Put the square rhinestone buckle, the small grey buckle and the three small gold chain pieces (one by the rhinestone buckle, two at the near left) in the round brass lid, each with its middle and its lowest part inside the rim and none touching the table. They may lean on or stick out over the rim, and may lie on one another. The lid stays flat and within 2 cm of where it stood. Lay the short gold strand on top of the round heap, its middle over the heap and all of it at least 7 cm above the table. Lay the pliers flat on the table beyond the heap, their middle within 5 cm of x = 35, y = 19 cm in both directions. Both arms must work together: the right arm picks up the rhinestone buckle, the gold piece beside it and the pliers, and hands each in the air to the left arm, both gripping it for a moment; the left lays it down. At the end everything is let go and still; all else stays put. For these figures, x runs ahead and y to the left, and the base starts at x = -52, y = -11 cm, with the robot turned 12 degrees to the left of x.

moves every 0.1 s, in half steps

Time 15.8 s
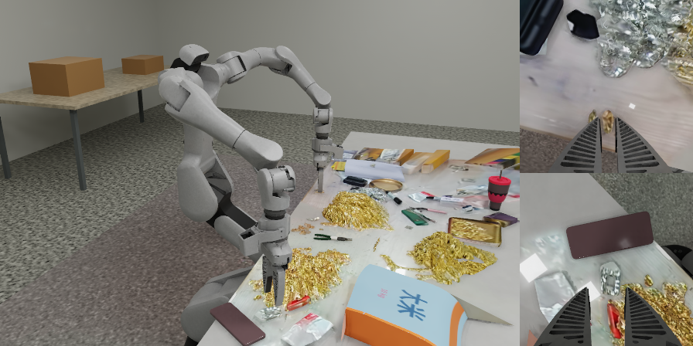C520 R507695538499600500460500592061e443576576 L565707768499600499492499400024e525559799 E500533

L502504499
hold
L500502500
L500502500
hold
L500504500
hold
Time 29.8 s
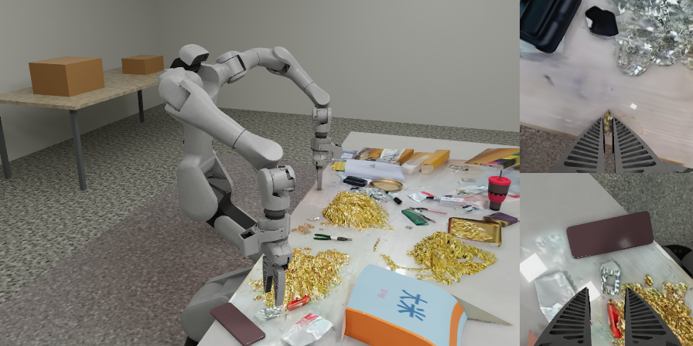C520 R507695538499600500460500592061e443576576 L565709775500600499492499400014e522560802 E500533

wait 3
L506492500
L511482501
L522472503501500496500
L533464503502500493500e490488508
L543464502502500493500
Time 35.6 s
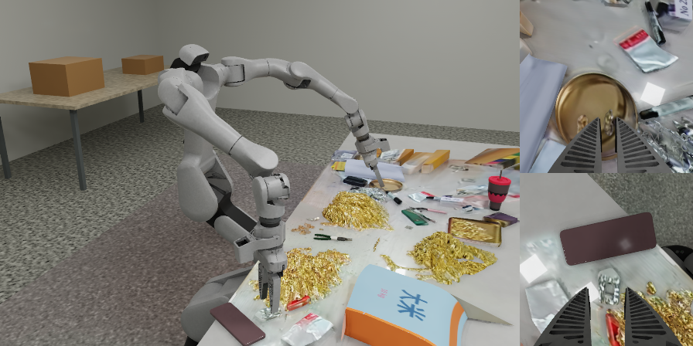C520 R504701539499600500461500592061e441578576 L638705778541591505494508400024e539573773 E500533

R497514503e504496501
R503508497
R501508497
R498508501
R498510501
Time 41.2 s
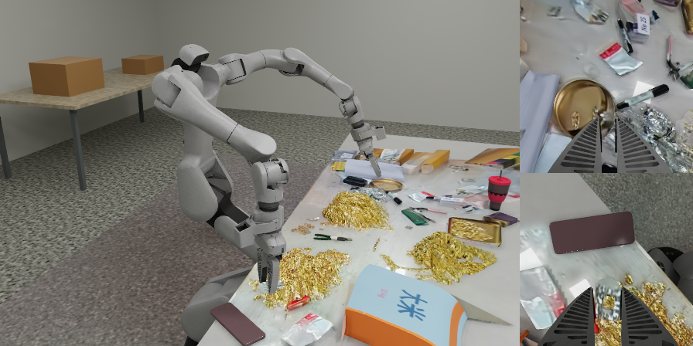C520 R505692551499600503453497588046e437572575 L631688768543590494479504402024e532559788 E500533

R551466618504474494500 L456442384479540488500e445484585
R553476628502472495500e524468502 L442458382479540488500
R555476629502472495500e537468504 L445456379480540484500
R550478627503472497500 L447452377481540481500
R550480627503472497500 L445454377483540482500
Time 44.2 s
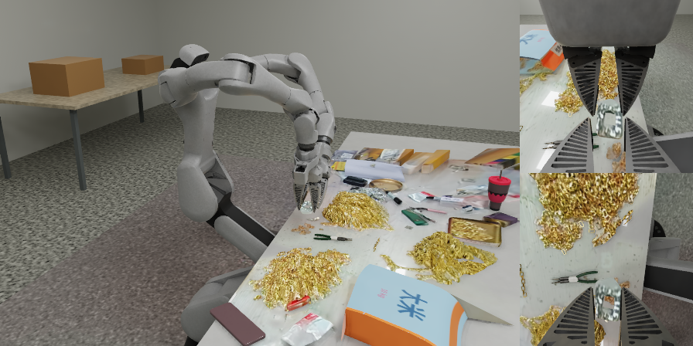C520 R541680653505598517406499534046e479562594 L543680660476571434406499534053e538563777 E500533

L499498498501500502490
L500498500500500500490
L500498500500500500490
L499498498500500500490
L499498498500500500490
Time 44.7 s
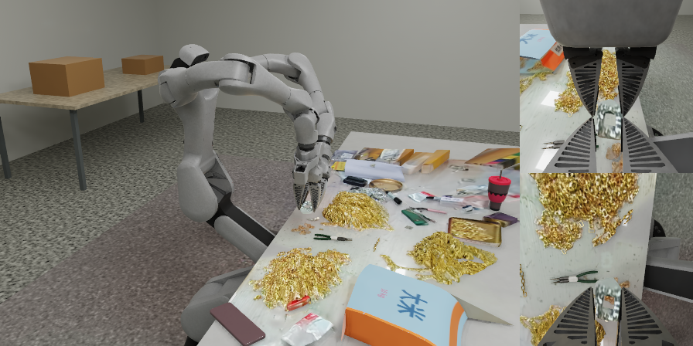C520 R541680654505598517406499534046e479562594 L544679660475571434406499534044e538563776 E500533

L497498499500500500495
L499498498500500500495
L499500498498500501495
L499500498498500501505
hold
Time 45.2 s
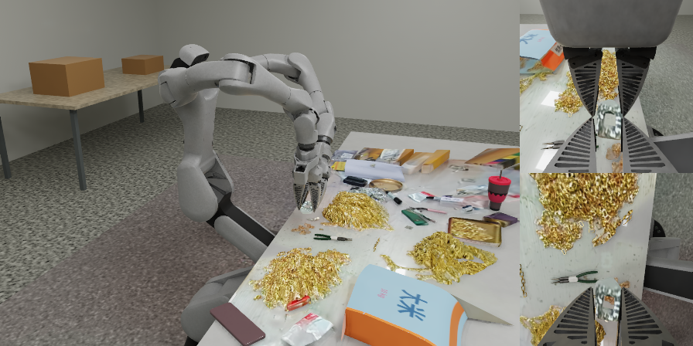C520 R541680653505598517406499535046e479562594 L544679660475571434406499534044e538563776 E500533

hold
hold
R500498500500500500517 L500500500
R500498500500500500517
R497492492500500500511 L501502504
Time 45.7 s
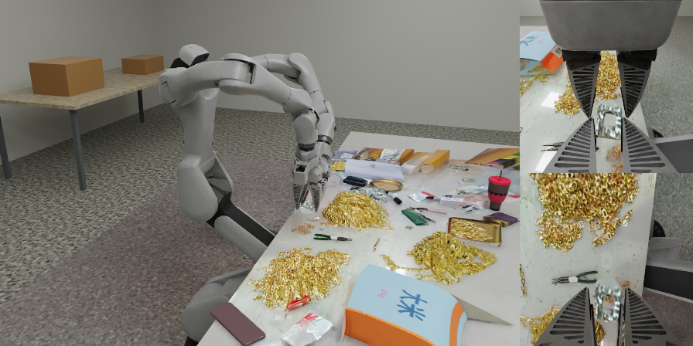C520 R541680653505598517406499535060e479561593 L543679660475570433406499534044e538563777 E500533

R495484487 L501504504
R494476477 L509498520502498499500
R491474469 L517494536
R489472462 L540488549506488498500
R487470456 L559484554508478497500
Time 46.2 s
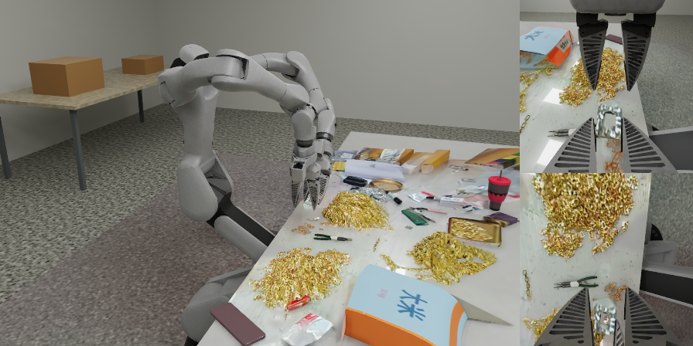C520 R538675647504599516406498535061e474558590 L548678667479572434404498529044e535562783 E500533

R482478447500502500500 L584482564508464497500
R480486441498504501500 L599480572508454497500
R473498433498504501496 L610478580507448495500
R469504430498504501500 L616476585504446494500e450508577
R466508427498506501494 L618478590501444496500e448518575
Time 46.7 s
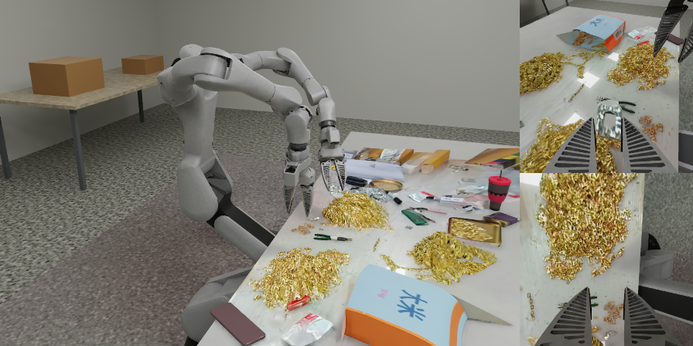C520 R530675630503599514407498538056e462557584 L573672685509575435401501488044e525559798 E500533

R467508425496506501500 L611492599497442499500
R466508425496506501495 L607496601496442499500
R466508425496506501500 L607492601495444498500
R466508425498506501495 L603498606495446498500
R467508425497506499500 L603502613495446498500
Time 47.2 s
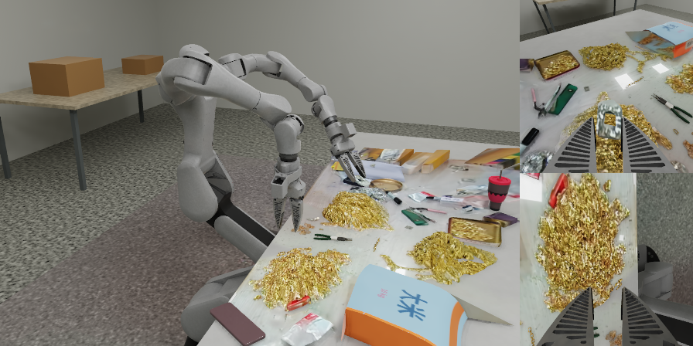C520 R520679610502600509410498543048e449558579 L599671711540572444418501442044e515564809 E500533

R468508426497506499500 L596512617496446499500
R468508426496506501500 L588518620496446499500
R469508424496506501495 L581526624497446499500
R469508424497506499495 L576532626497448499500
R467510425497506499494 L568538629499448498500
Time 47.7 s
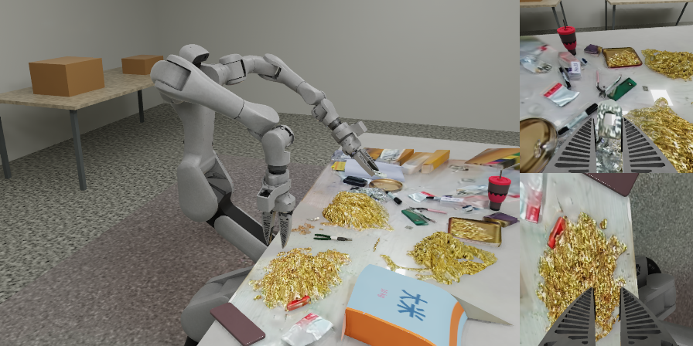C520 R510682590500600505412498548042e437561576 L620676740563570467454499411044e513567812 E500533

R470508426497506499500 L564542630501448497500
R471510428496504499495 L558546626502450495500
R473512429496504499500 L558546626502452493500
R476518438498504501500 L554550619499456490500
R477524447498504501500 L553550615500458487500
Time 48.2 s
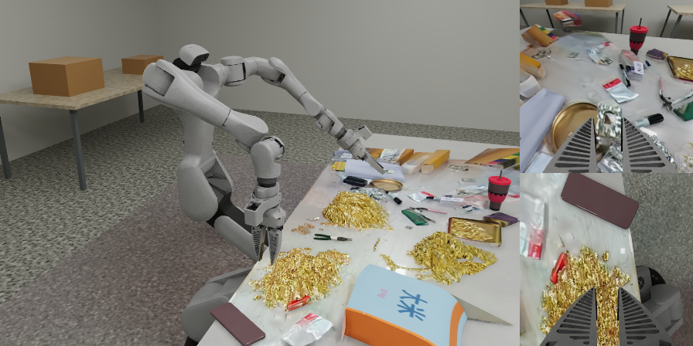C520 R503687571499600501414499551036e428564576 L636686771576565496495500400044e519573807 E500533

R479534459 L543564593501466489500
R483540468500502500500 L538570567499476492500
R483546481 L530570538501488496500
R487546492 L523568517501494497500
R494538500 L517560505
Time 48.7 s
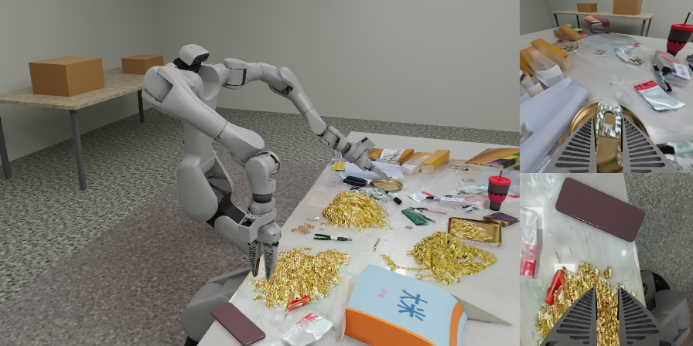C520 R500696565500600500415500553036e428568576 L644701785580560509512499401044e528583796 E500533

R495532504e500526500 L511552501e514542472
R498518505e496520499 L506530498e504526488
R489512504 L494522502
R494504500 L496508499501502502516
L501500497500502500516
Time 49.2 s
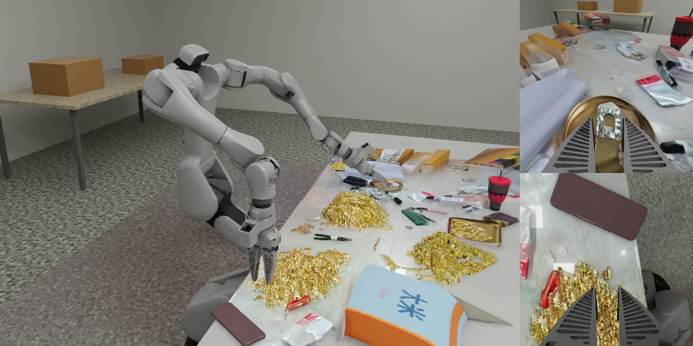C520 R500699565500600500415499552036e428570575 L645706785579560509512499401053e529588793 E500533

L500500500500502500511
hold
hold
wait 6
R497504497500504500500
R495508493500506500500
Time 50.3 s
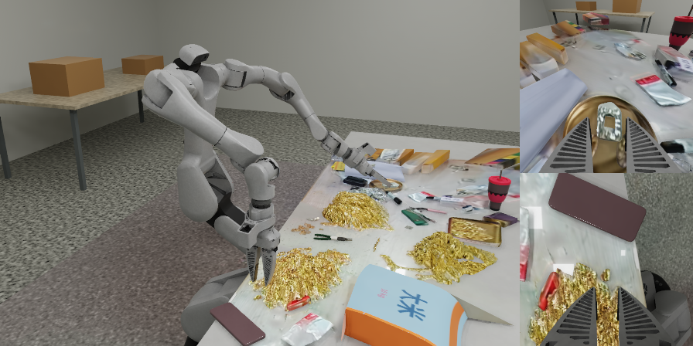C520 R499699565499600500416499553036e428571575 L645706785579560508511499401059e529588794 E500533

R495510493500508500500
R494510494500508500500
R494510494500508500500
R494510494499508498500
R495512493499508498500
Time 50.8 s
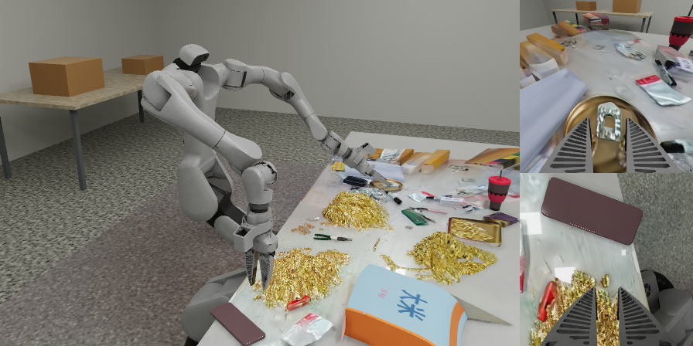C520 R497702563500600500419500559036e427572576 L645706785579560508511499401059e529588794 E500533

R494512496500508500500
R494508496501506502500
R494508496500506500500e494514500
R494508494500506500500e492516501
R488514496500508500500
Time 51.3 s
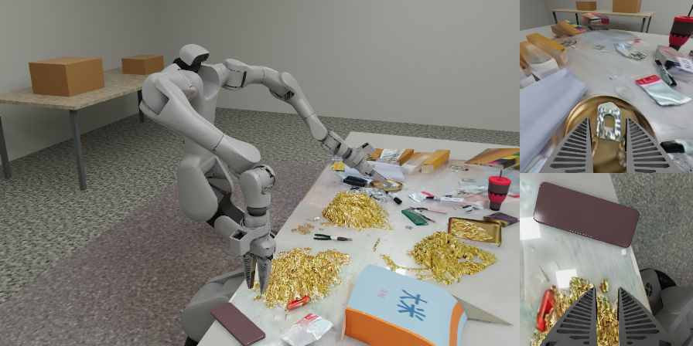C520 R496704561499600500423500563036e426575576 L645706785579560508511499401059e529588794 E500533

R492512494500508500500
R494510494500508500500
R495512493500508500500
R494512494500508500500
R494510496
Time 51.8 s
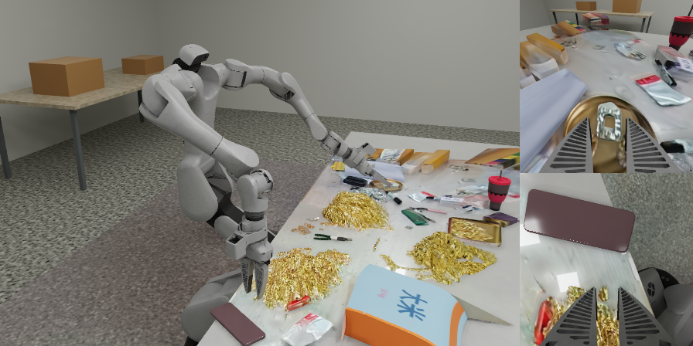C520 R494706560499600499426500568036e426576576 L645706785579560508511499401059e529588794 E500533

R499508498
R502508499
R503506501
R503504503
R506502504
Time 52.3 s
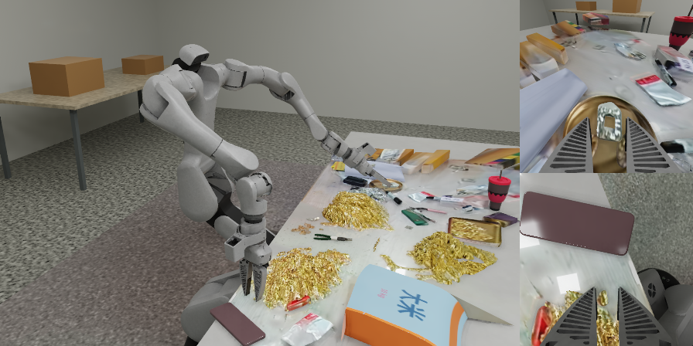C520 R493708559499600499427500569036e426577576 L645706785579560508511499401059e529588794 E500533

R506502504
R508502504
R508502504
R505502502
R506502504
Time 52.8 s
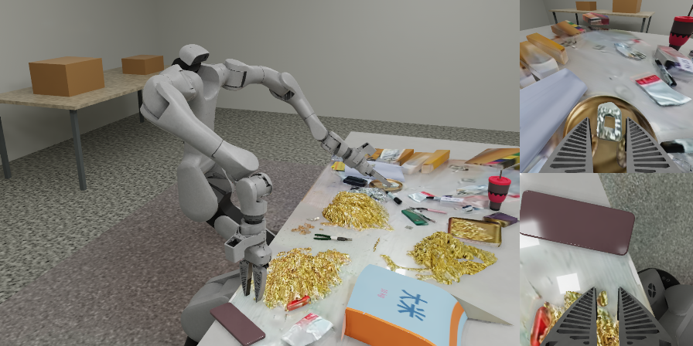C520 R493708559499600499427500569036e426577576 L645706785579560508511499401059e529588794 E500533

R506502504
R506502504
R504502501
hold
R503502501
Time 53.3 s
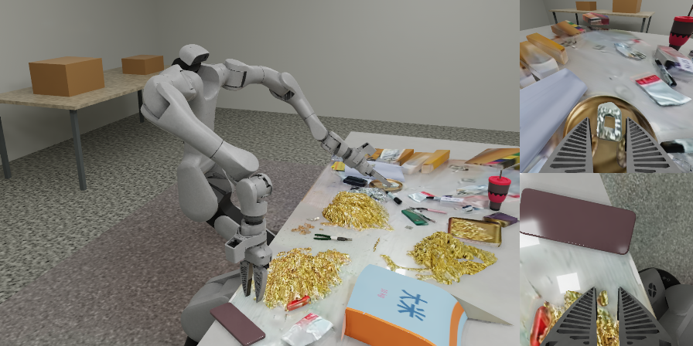C520 R494709559499600499427500568036e426577576 L645706785579560508511499401059e529588794 E500533

R503502503
R503502501
R503502501
R502502499
R500504500
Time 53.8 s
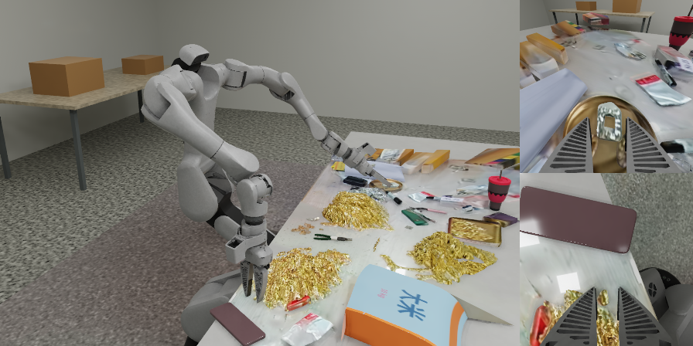C520 R494709559499600499427500568036e427577576 L645706785579560508511499401059e529588794 E500533

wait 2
R500500500
hold
R500498500
R498496501
hold
R497500497
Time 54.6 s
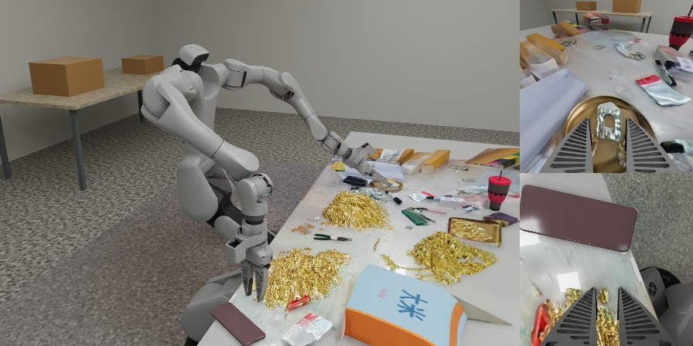C520 R494709560500600500427500568036e426577576 L645706785579560508511499401059e529588794 E500533

R495500498
R495500498
R495500498
R497500497
R499500498
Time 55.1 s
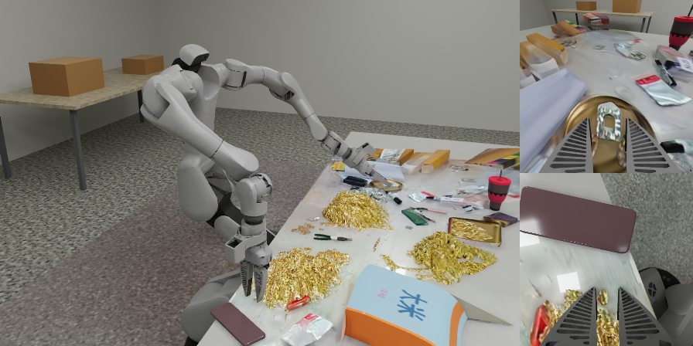C520 R494709560499600500427500568036e426577576 L645706785579560508511499401059e529588794 E500533

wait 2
R500502500500500500495
R500502500500500500495
R500502500500500500495
R500504500500500500495
R500504500500500500495
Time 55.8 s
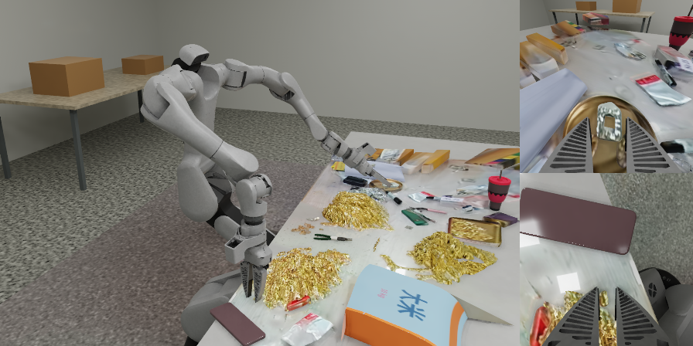C520 R493709559499600499427500568027e426577576 L645706785579560508511499401059e529588794 E500533

R501502502500500500495
R503500503502500499495
R503500501502500499495
R500500500500500500495
R496498501500500500495
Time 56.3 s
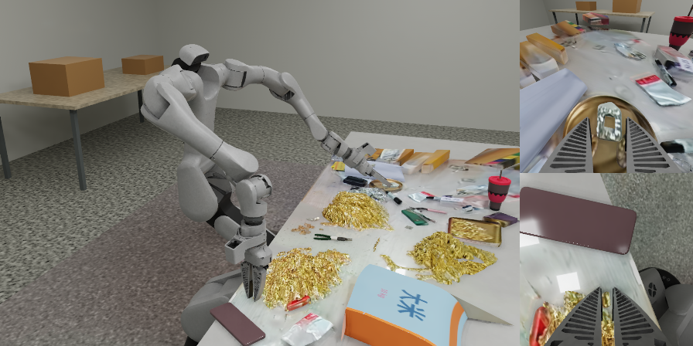C520 R494709559499600500427500568018e426577576 L645706785579560508511499401059e529588794 E500533

R490498497500500500495
R486498490500502500495
R485498493500502500495
R487498492
R492498494
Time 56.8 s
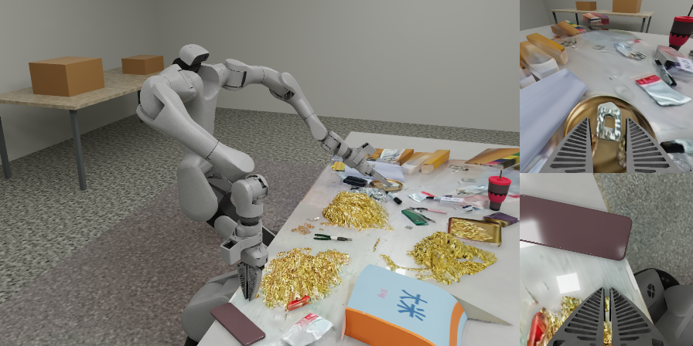C520 R491709558499600500428500569009e423578576 L645706785579560508511499401059e529588794 E500533

R495500498
R497500499500498500523
R497500499500498500523
R497500499500500500513
hold
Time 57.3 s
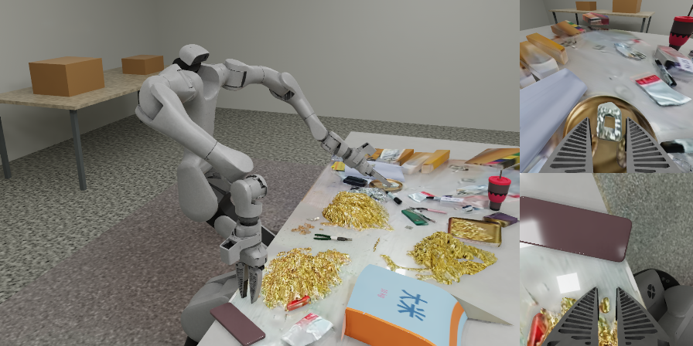C520 R490709558499600500427500569030e422578576 L645706785579560508511499401059e529588794 E500533

hold
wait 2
R500496500500498500500
R503492501500496500500
R509484507500492500500
R512480511500490500500
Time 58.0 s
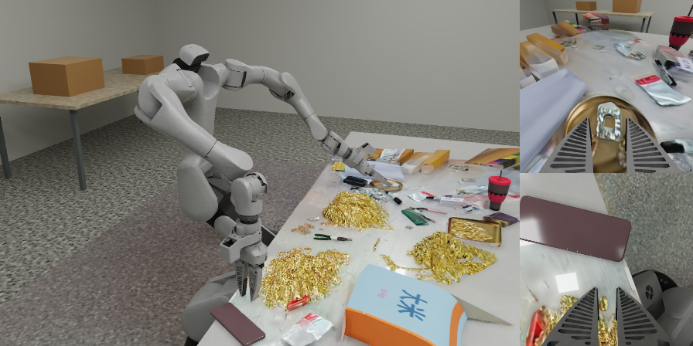C520 R490707559499600500425499566031e422577576 L645706785579560508511499401059e529588794 E500533

R517482513500490500500
R519488512499490498500
R513494506500494500500
R507496502
hold
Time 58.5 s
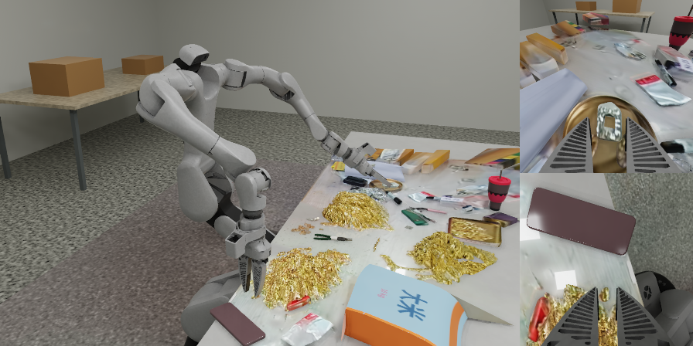C520 R493705560499600499422499562031e423576576 L645706785579560508511499401059e529588794 E500533

hold
hold
hold
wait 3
R500502500500496500500
R502504499
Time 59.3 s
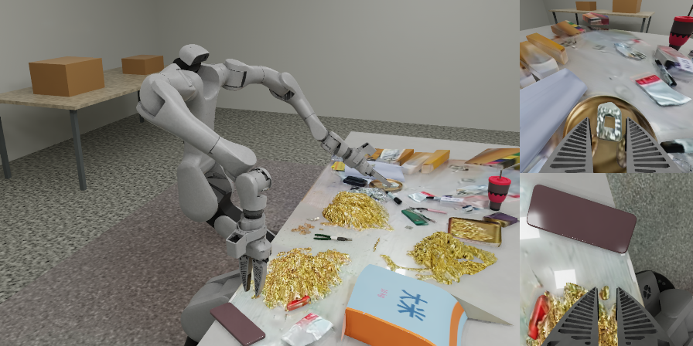C520 R493705561499600500421499561031e424576576 L645706785579560508511499401059e529588794 E500533

R504512501500488500500
R511516502501482497500
R509516501499488498500
R504512499
R500508500
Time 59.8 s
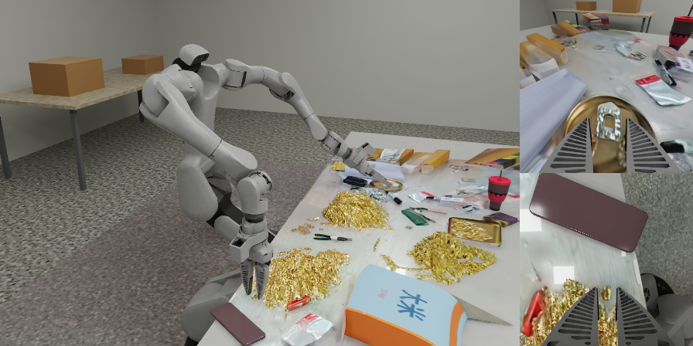C520 R494708561500600500416500555031e425576576 L645706785579560508511499401059e529588794 E500533

R497506499
R499504498
R501504497
hold
hold
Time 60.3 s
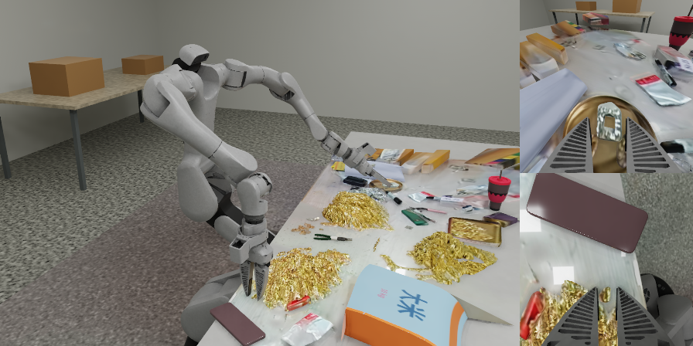C520 R494709561499600500417499555031e426576576 L645706785579560508511499401059e529588794 E500533

R502502499
hold
hold
R500502500
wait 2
R500502500500500500495
R500502500500500500495
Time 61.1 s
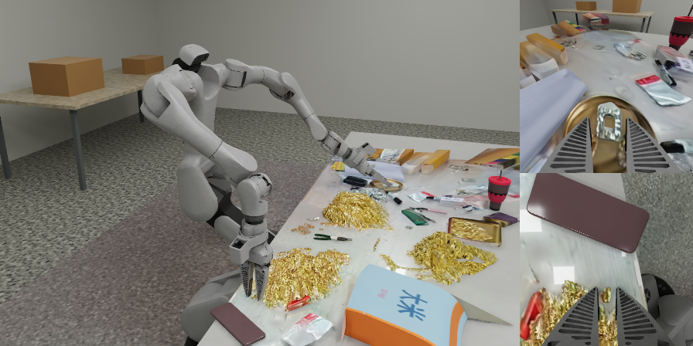C520 R494709561500600500417500555028e426576576 L645706785579560508511499401059e529588794 E500533

R500502500500500500495
R500502500500500500495
R500502500500500500495
R498502501500500500495
R498500501500500500495
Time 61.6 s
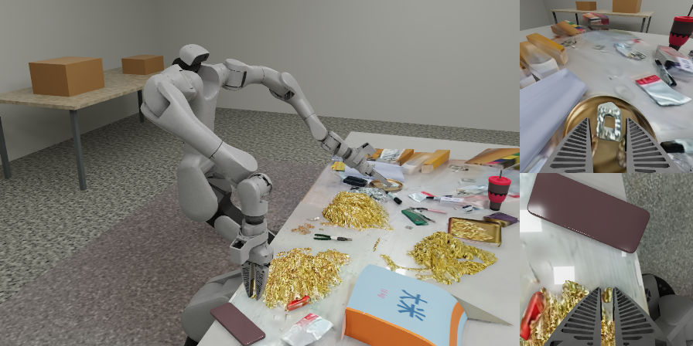C520 R495709561500600499417500555019e426576576 L645706785579560508511499401059e529588794 E500533

R498500501500500500495
R498500501500500500495
R497498499500500500495
R499498498500500500495
R500500500500500500508
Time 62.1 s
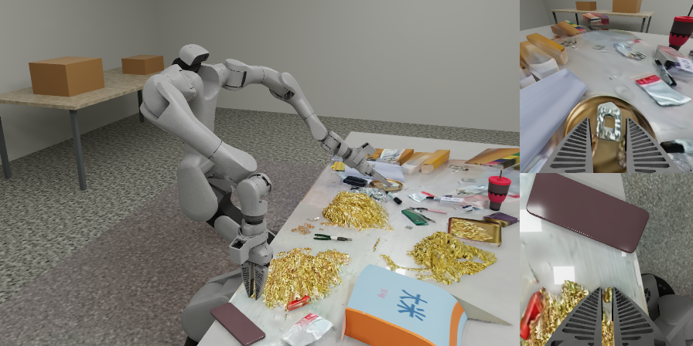C520 R494709561500600500417500555016e426576576 L645706785579560508511499401059e529588794 E500533

hold
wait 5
R499498498
R497496497
R492496496
R490498495
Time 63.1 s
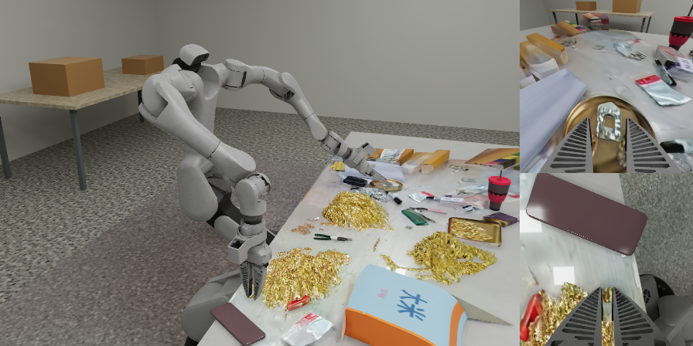C520 R493709560500600499417500555017e425576576 L645706785579560508511499401059e529588794 E500533

R492498494
R492498494
R496500495
Re506492498
R501500497500500500514e508492499
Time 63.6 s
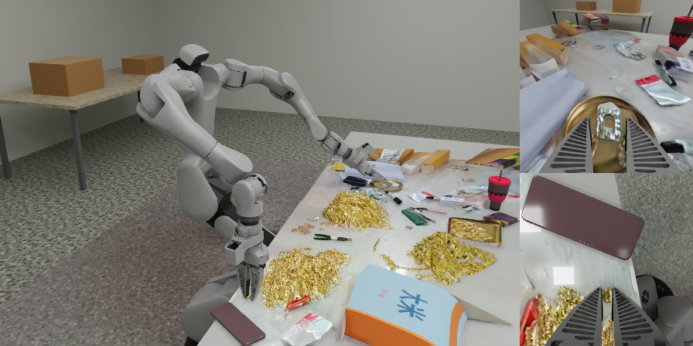C520 R491709560500600500417500555019e423576576 L645706785579560508511499401059e529588794 E500533

R503496497500498500514
R501498497500500500508
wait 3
R503498501
R504496505
R508498510
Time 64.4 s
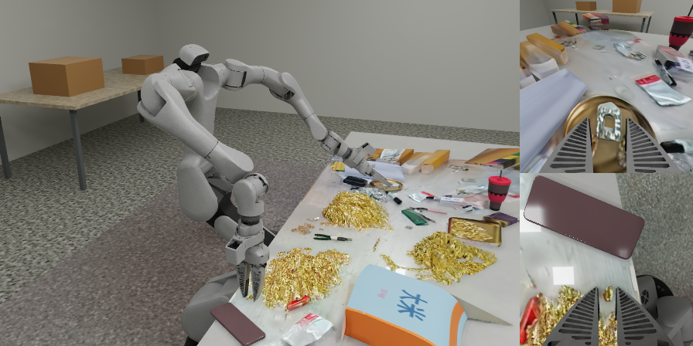C520 R492709560499600500416500555029e424576576 L645706785579560508511499401059e529588794 E500533

R510498511
R508500510
R503502508
R501502504
hold
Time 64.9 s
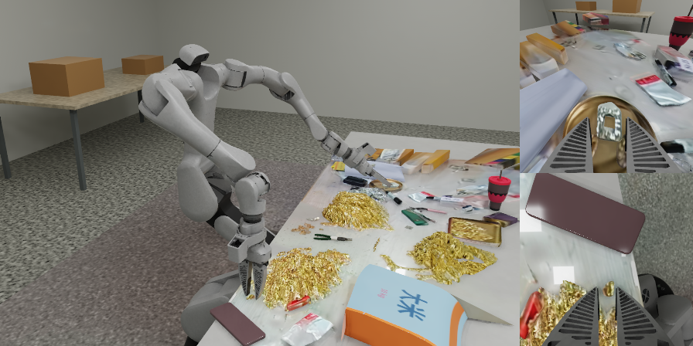C520 R493709561500600500416500555029e425575576 L645706785579560508511499401059e529588794 E500533

hold
hold
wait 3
R499500504
R500502506
hold
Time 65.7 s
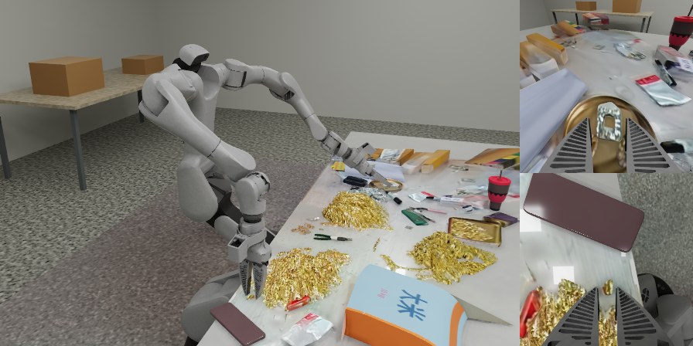C520 R493709562500600500416500555029e425575576 L645706785579560508511499401059e529588794 E500533

hold
R500502500
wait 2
R500502500
hold
R500502500
R499502498500500500495
R499502498500500500495
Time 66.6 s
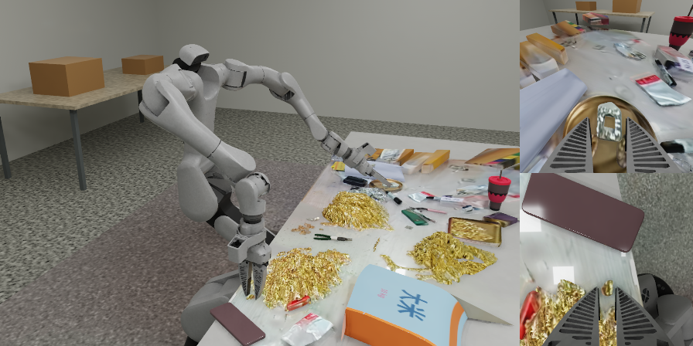C520 R493709562500600500417500555026e425575576 L645706785579560508511499401059e529588794 E500533

R500502500500500500495
R501502502502498499495
R501502502502498499495
R499502503501500502495
R496502501501500502495
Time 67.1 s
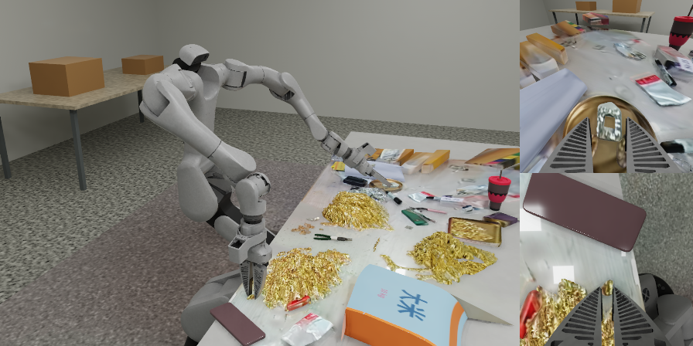C520 R493709562500600500416500555017e425575576 L645706785579560508511499401059e529588794 E500533

R496500501500500500495
R498500501500500500495
R498500501500500500495
R498500501500500500495
R498500501500500500508
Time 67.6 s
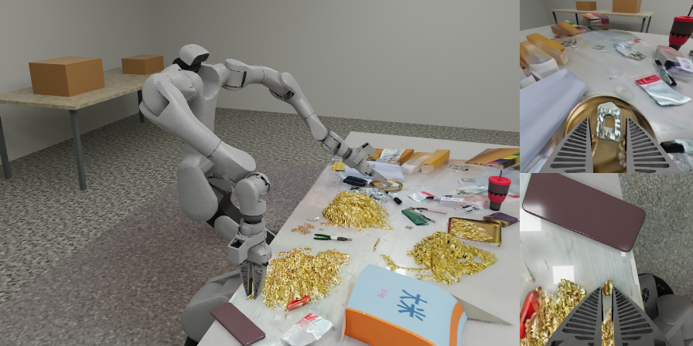C520 R493709562500600500416500555016e425575576 L645706785579560508511499401059e529588794 E500533

R500500500
hold
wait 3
R500484500 L499486498
R500468500 L497472499
R510444499499504498500 L494454494
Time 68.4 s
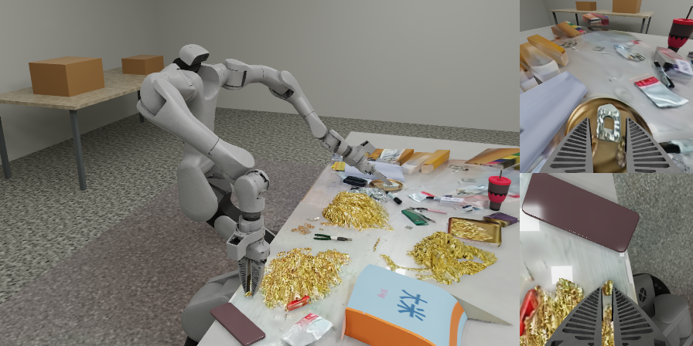C520 R491706563498600501416498555016e424574576 L645703784579560508511499401059e528585796 E500533

R515432501499506498500 L489444491498502501500
R529424517501520497500 L483436474494504502500
R536422532503534497500e506472500 L476432462491504505500
R540444548506548498500e524484496 L468440437486510509500
R546464552504556499500 L462444420482512508500
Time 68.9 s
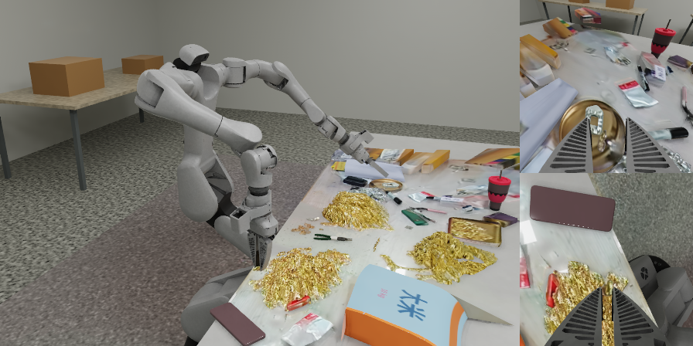C520 R500689572502600505435497576016e425571576 L638690774576565499506492400059e521576805 E500533

R524492562506558504500 L457452407478514510500
R512504564507560508500 L453458400477516512500
R513504563506560511500 L452462398477516512500
R513506561506560513500e559494501 L452462398476516510500
R519502566508562512500e556484502 L450464399476516510500
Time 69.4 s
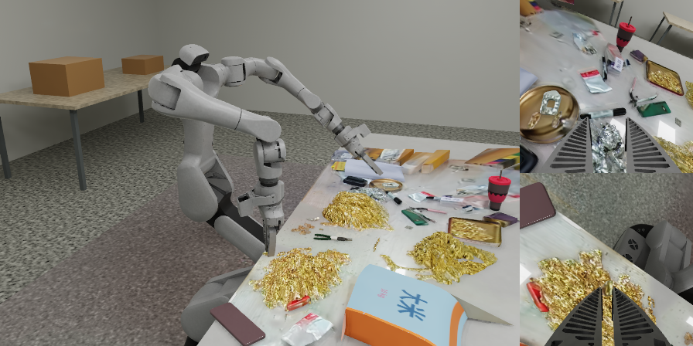C520 R506688589501599512481489597016e436572575 L625681750567570476494472404059e514571811 E500533

R538490567507566508500e550480504 L447464398475516513500
R548486572507572508500e546480505 L446466398475518513500
R549486574508576512500e540480505 L442468400477518512500
R552486575509580514500e535482505 L437474403477516514500
R551488573507580514500 L434474402477518514500
